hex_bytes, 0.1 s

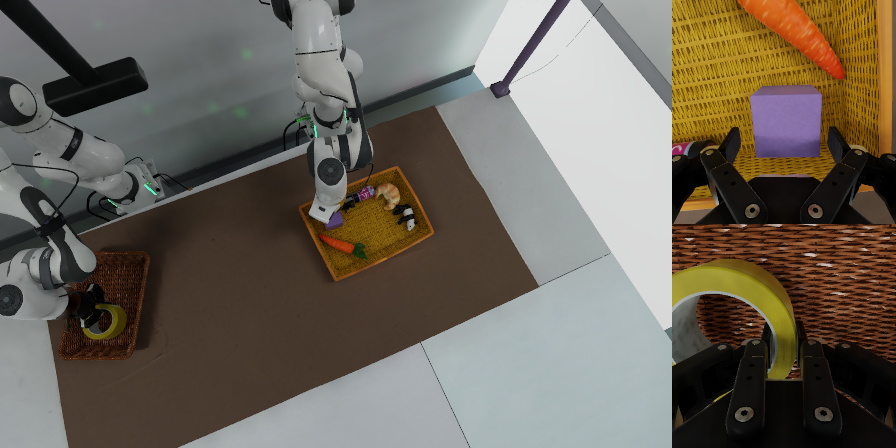R -749 1139 58, 0 100 -1, 2 1 100, 21. L -12 1135 374, 0 100 -1, -96 0 -28, 88. Camera 1204, 0 96 29, 100 0 0

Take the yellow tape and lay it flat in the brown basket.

800800800800800800FF97FB7FF80080080080000A
